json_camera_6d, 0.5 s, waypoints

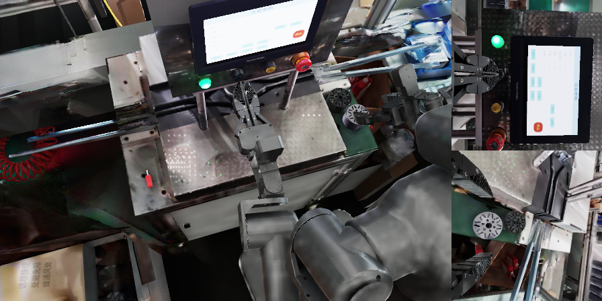R 437 -135 1095, -32 -18 93, 86 -47 20, 105. L 37 -147 827, -24 -94 24, 97 -23 9, 0. Camera 1423, 0 -38 -93
{"right": {"position": [0.437, -0.135, 1.095], "rotation": [-0.401, -0.863, -0.307, 0.858, -0.471, 0.204], "gripper": 0.105}, "left": {"position": [0.037, -0.147, 0.827], "rotation": [0.032, -0.253, -0.967, 0.970, -0.227, 0.091], "gripper": 0.000}}

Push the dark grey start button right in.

{"right": {"position": [0.437, -0.135, 1.095], "rotation": [-0.398, -0.865, -0.306, 0.861, -0.467, 0.201], "gripper": 0.105}, "left": {"position": [0.034, -0.154, 0.829], "rotation": [0.031, -0.251, -0.968, 0.970, -0.227, 0.090], "gripper": 0.000}}
